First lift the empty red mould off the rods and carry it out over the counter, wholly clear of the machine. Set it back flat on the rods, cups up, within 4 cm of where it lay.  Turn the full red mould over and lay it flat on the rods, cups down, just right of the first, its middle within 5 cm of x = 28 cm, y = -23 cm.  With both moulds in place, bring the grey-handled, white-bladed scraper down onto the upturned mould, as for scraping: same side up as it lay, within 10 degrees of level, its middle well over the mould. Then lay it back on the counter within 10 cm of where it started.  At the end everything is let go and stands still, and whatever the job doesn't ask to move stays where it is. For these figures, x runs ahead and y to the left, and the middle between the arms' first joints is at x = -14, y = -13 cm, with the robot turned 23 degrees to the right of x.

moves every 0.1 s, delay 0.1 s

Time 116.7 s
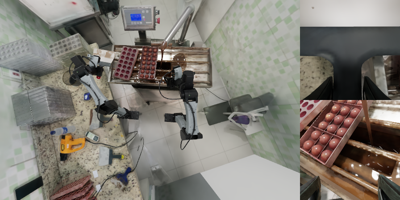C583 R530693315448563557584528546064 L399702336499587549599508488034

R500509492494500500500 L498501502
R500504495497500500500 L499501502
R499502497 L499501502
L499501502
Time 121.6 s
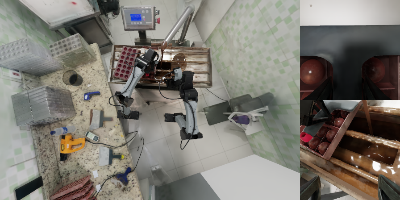C583 R530696313448567553585531543064 L491711343501593536599504489034

hold
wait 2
L501493500502501500500
L501485500505501499500
L487472500509501499500
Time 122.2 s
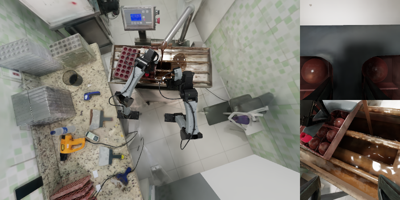C583 R530696313448567553585531543064 L491711343499593536599505489034

L473460499514501498500
L448461497514501498500
L428463497514502497500
L421467501514503496500
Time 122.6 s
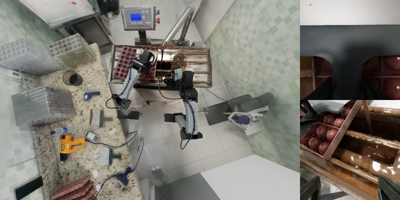C583 R530696313448567553585531543064 L479709340495593536599509492034

L427472504513506496500
L435477505513509496500
L438480506513511496500
L436480505513512497500
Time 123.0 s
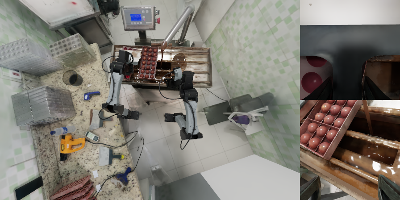C583 R530696313448567553585531543064 L449707338493593537600509498034

L436477506514512498500
L436476507515513499500
L436477507515514499500
L435477508515514500500
